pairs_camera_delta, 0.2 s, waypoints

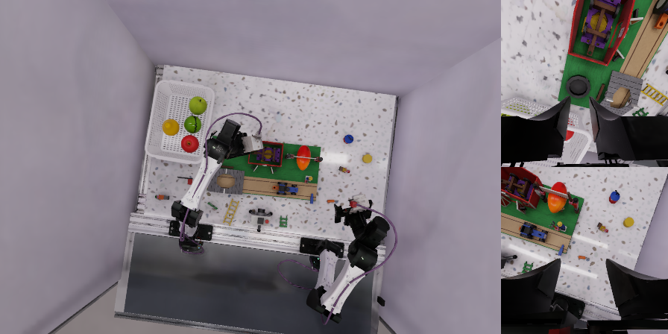R 368 142 1178, -14 -72 67, 97 -22 -3, 78. L -60 -80 1265, 42 -7 91, 19 98 -2, 34. Camera 1429, -1 -4 -100

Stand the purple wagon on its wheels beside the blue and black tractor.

R: position x=+15 y=+15 z=+8 rotation rx=-1.6 ry=-1.7 rz=+9.9 | L: position x=+51 y=+6 z=+34 rotation rx=-0.9 ry=-4.4 rz=+13.4
